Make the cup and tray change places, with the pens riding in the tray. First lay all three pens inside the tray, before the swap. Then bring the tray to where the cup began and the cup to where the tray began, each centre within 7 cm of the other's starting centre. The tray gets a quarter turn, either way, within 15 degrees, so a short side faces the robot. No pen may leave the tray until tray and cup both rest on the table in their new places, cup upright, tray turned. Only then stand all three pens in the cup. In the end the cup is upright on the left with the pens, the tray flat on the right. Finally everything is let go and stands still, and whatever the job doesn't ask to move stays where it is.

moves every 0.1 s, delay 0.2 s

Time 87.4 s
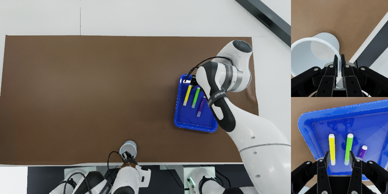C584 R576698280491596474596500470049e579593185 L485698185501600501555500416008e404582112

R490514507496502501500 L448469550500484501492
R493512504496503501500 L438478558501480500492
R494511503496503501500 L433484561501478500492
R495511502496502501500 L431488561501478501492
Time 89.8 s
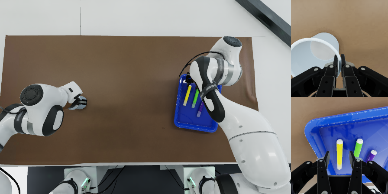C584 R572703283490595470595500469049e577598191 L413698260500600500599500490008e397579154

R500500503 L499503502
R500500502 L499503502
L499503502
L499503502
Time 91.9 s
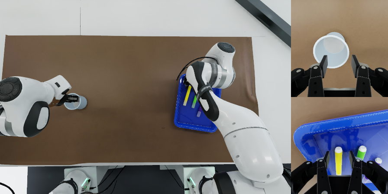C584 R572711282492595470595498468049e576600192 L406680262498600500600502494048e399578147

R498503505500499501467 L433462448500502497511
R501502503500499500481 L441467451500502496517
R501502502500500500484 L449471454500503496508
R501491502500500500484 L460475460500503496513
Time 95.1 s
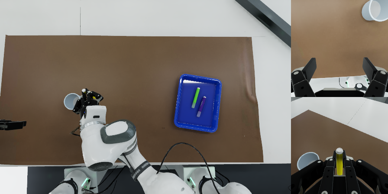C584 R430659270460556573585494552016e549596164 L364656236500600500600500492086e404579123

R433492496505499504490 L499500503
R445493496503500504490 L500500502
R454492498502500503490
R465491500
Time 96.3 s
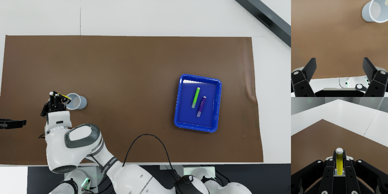C584 R397661268454548575583493555016e530620169 L364656237500600500600500492086e404579123

R500492498
R501496499
R502499499
R503500499
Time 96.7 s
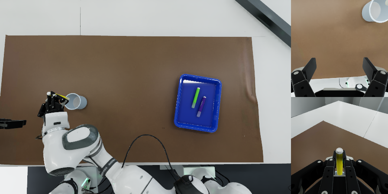C584 R396658267454547575583493555016e530620169 L364656237500600500600500492086e404579123

R502500499
R502500499
R502500499
R502501499
R502501499
R502502499
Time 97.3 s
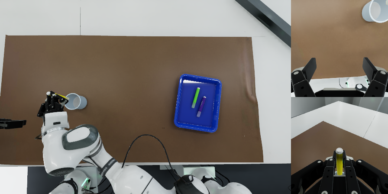C584 R396658267454547575583493555016e530620169 L364656237500600500600500492086e404579123

R502502499
R502501499
hold
hold
hold
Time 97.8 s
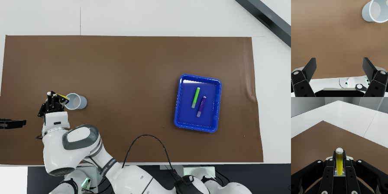C584 R397658267454548575583493555016e530620169 L364656237500600500600500492086e404579123

hold
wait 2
R499510500
R499520500
R498530500
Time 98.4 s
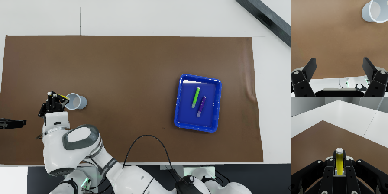C584 R397658267455548575583493555016e530619169 L364656237500600500600500492086e404579123

R496535501
R495537503
R493537505503501502490
R492536506503501502490
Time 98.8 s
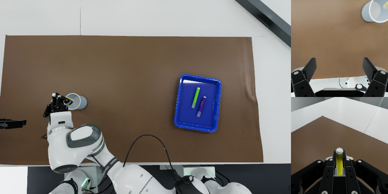C584 R398666266455551574583493555016e530620169 L364656237500600500600500492086e404579123

R491535506504500503490
R490530506504500503490
R490525506504500503490
R489519506504500503490
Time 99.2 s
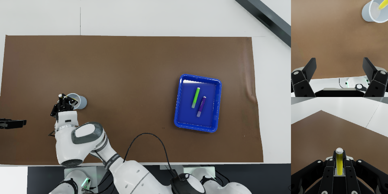C584 R399678267456552573583493555016e528624169 L364656237500600500600500492086e404579123

R488514505505500504490
R488507505505500504490
R488502504505499504490
R488499504504499503490
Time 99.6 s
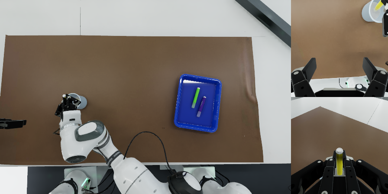C584 R399685268457552573583493555016e527627170 L364656237500600500600500492086e404579123

R488497504504499503490
R489497504504500503490
R490499504504500503490
R491499504504500503490
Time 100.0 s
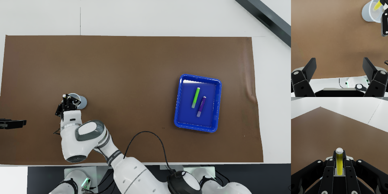C584 R398685268456551574583493555016e526629170 L364656237500600500600500492086e404579123

R491497503503500503490
R492494501502499502490
R495493500
R498493499
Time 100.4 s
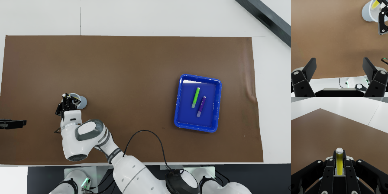C584 R397687269455549575584493554016e525631170 L364656236500600500600500492086e404579123

R501496500
R503499500
R503500500
R503501500
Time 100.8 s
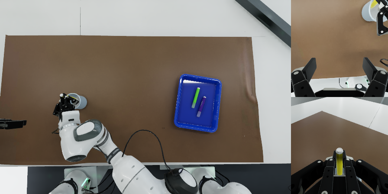C584 R395685268454547575583493555016e525633171 L364656236500600500600500492086e404579123

R503501500
R503501500
R503501500
R503501500
R503501499
R503501499
R502500499
R502499499
R501499499
hold
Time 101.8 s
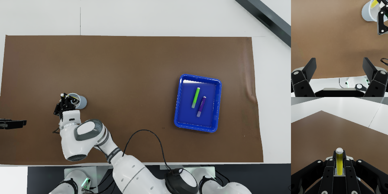C584 R396685269454548575583493555016e525632171 L364656236500600500600500492086e404579123

hold
R499501498
R499501498
hold
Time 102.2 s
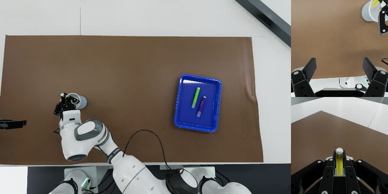C584 R396685269454548575583493555016e525632171 L364656236500600500600500492086e404579123

hold
hold
hold
R500500500500500500534
R500500500500500500534
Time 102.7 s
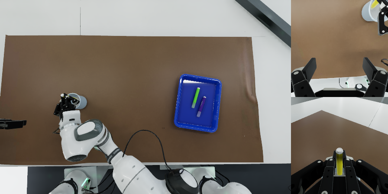C584 R396685268454548575583493555016e525632171 L364656236500600500600500492086e404579123

R500500500500500500534
R500500500500500500525
R500500500500500500513
hold
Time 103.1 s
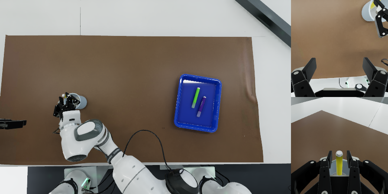C584 R396685268454548575583493555043e525632171 L364656236500600500600500492086e404579123

hold
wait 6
R501489498
R501478496
R504459491496500497500
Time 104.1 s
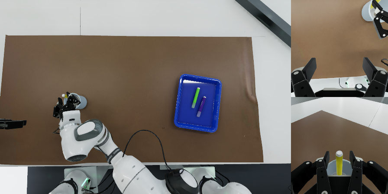C584 R396685268454548575583493555050e526631170 L364656236500600500600500492086e404579123

R508446487491501494500
R522450488487502492500
R534459490486502492500
R557483497485504493500
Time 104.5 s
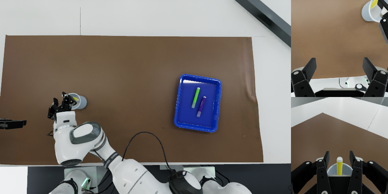C584 R396674267455551574583493555050e528625170 L364656236500600500600500492086e404579123

R575505502483507493500
R592519505480510493500
R601524504477512492500
R605522502474514492500
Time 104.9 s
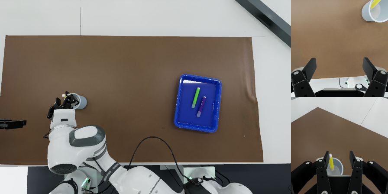C584 R409665267462562569585493553050e537611170 L364656236500600500600500492086e404579123

R606519500473515492500
R604517500471517493500
R602516500470517494500
R599516501469518495500
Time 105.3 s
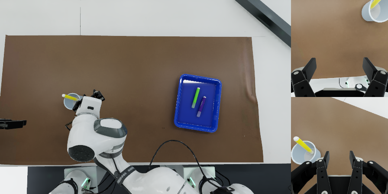C584 R439672270478579557591496541050e550598170 L364656236500600500600500492086e404579123

R596516502468519497500
R594515504467520498500
R591515504467520499500
R589514506468520501500
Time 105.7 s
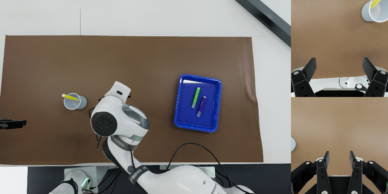C584 R471677271493594533597499523050e561591171 L364656236500600500600500492086e404579123

R586513507468520502500
R584512509469520503500
R583510511470519504500
R580510515472518506500
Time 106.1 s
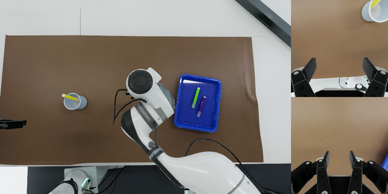C584 R501682271501600501600499502050e568590175 L364656236500600500600500492086e404579123

R578513518473517507500
R577516521476516507500
R577517522478514507500
R575520523483512506500
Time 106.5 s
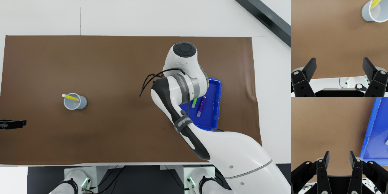C584 R531685271497596472599499483050e575591181 L364656236500600500600500492086e404579123

R573521523486509506500
R566523523491507506500
R560523522493505506500
R550523520496503505500
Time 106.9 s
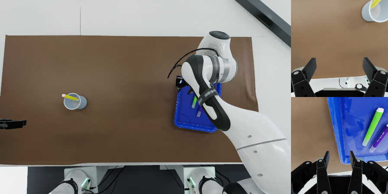C584 R558691273490589456596497472050e582596190 L364656236500600500600500492086e404579123

R543522519498502505500
R533519518499501504500e514520521
R527517518500501504500
R521514518501500503500
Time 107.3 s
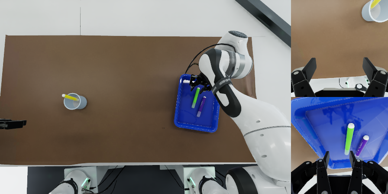C584 R577697275487587452595497469050e587600195 L364656236500600500600500492086e404579123

R518513518
R511510518
R506508518
R502506517
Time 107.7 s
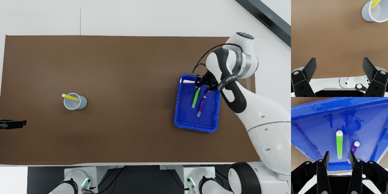C584 R583700276485586451595498467050e589601197 L364656236500600500600500492086e404579123

R501505517
R502505516
R502505516
R502505515
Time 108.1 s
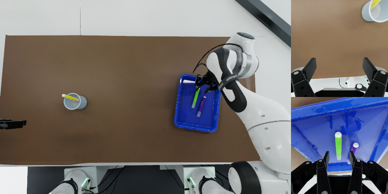C584 R584701276485586451595499468050e590602198 L364656236500600500600500492086e404579123

R501503513
R500500509
R499498505
R498496501
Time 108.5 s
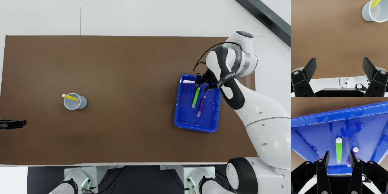C584 R585703279485587452595499469050e590604200 L364656236500600500600500492086e404579123

R498496498
R498497496
R498497495
R499498495
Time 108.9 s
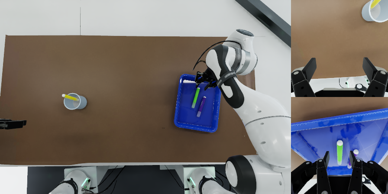C584 R585703281485587453595499469050e590605201 L364656236500600500600500492086e404579123

R499498496
R499498497
R499498497
R499498498
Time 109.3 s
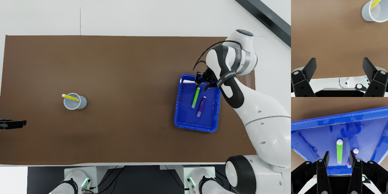C584 R585702280485587453595499469050e590605201 L364656236500600500600500492086e404579123

R499498498
R499499498
R499499498
R499500498
R499501498
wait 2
